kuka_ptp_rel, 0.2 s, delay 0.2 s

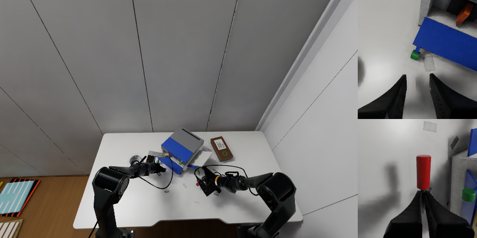R joints 28 104 -30 -27 -16 -74, 286 -115 51, 42 40 -81, 62 52 58, 5. L joints -20 110 -44 -23 -4 16, 371 171 51, 50 -17 -85, -25 -97 5, 31. Camera -84 59 985, 67 -3 -74, -3 -100 2

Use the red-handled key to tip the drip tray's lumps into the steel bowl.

R: PTP_REL {A1 3.51, A2 4.91, A3 -2.64, A4 -5.70, A5 -7.65, A6 6.66}
R: GRIP(0.0)
L: PTP_REL {A1 4.60, A2 -0.29, A3 5.71, A4 20.12, A5 -13.01, A6 -25.28}
L: GRIP(31.6)
